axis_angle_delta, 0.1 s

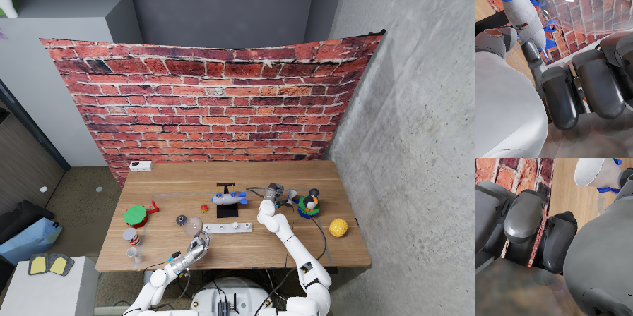R 668 -317 153, 25 -93 -27, -97 -25 -3, 60, tips -74 -129 230, -69 -203 231, -30 -140 134, -6 -137 140, 10 -146 127. L 459 149 133, 100 6 3, 4 -91 40, 7, tips -53 161 214, -53 178 215, -28 154 120, -7 157 116, 12 162 110. Camera -71 -41 1339, 65 0 -76, -2 -100 -1

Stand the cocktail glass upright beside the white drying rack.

right position: 0.0 0.0 0.0; gripper: 6.2; thumb: 0.0 0.0 0.0; index: 0.0 0.0 0.0; middle: 0.0 0.0 0.0; little: 0.0 0.0 0.0
left position: -0.2 -5.8 -1.3; rotation: 0.34 0.05 -0.94 9.0; gripper: 0.0; thumb: 0.0 0.0 0.0; index: 0.0 0.0 0.0; middle: 0.0 0.0 0.0
